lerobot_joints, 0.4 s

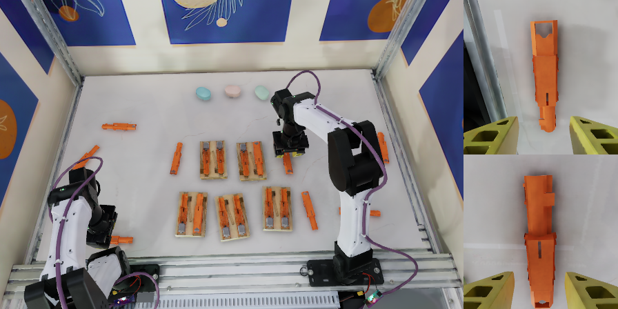R joints 19 118 89 -61 1 17, 365 -185 36, -1 -2 -100, 4 -100 2, 36. L joints 17 55 35 -71 -2 -66, 108 346 61, -3 4 -100, 100 -9 -3, 35. Camera -178 -4 954, 51 0 -86, -3 -100 -2
{"right_j1.pos": 19.2, "right_j2.pos": 118.1, "right_j3.pos": 88.9, "right_j4.pos": -61.5, "right_j5.pos": 1.2, "right_j6.pos": 17.2, "right_grip.pos": 39, "left_j1.pos": 17.4, "left_j2.pos": 54.8, "left_j3.pos": 34.8, "left_j4.pos": -70.9, "left_j5.pos": -2.1, "left_j6.pos": -66.5, "left_grip.pos": 37}

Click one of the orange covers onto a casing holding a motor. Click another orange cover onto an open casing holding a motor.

{"right_j1.pos": 18.7, "right_j2.pos": 117.1, "right_j3.pos": 87.8, "right_j4.pos": -60.3, "right_j5.pos": 0.6, "right_j6.pos": 15.8, "right_grip.pos": 38, "left_j1.pos": 18.5, "left_j2.pos": 53.8, "left_j3.pos": 29.1, "left_j4.pos": -62.9, "left_j5.pos": -4.0, "left_j6.pos": -67.5, "left_grip.pos": 38}
